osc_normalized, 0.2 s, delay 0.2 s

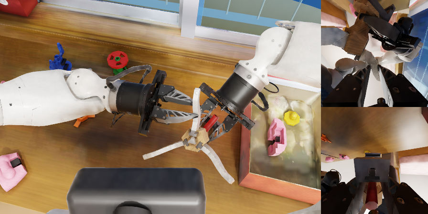R 283 -109 221, -57 60 -56, -66 -74 -12, 30. L 294 -80 321, -28 -94 21, 95 -25 17, 18. Camera 0 -25 854, 49 2 -87, 2 -100 -1

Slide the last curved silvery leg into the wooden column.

[-0.003, 0.009, 0.004, 0.000, 0.000, 0.000, 1.00, 0.000, 0.000, 0.000, 0.000, 0.000, 0.000, 1.00]
